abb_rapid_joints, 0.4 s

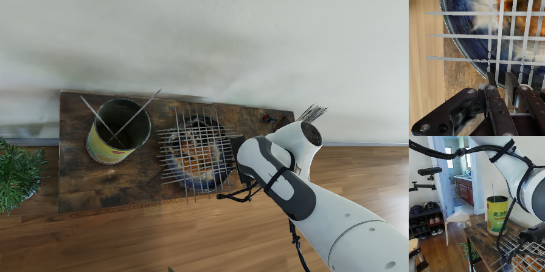R joints -24 29 -8 -112 -1 138 56, 504 -325 76, -11 -3 -99, 99 6 -11, 18. Camera 447 197 769, 20 -51 -84, -12 -86 49
MoveAbsJ [-24.0,29.2,-7.8,-112.2,-0.9,137.9,56.1], vmax, fine, tool0;
g_MoveTo 18.5;

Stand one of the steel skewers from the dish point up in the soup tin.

MoveAbsJ [-24.0,30.2,-7.6,-112.6,-1.0,139.3,55.9], vmax, fine, tool0;
g_MoveTo 18.2;
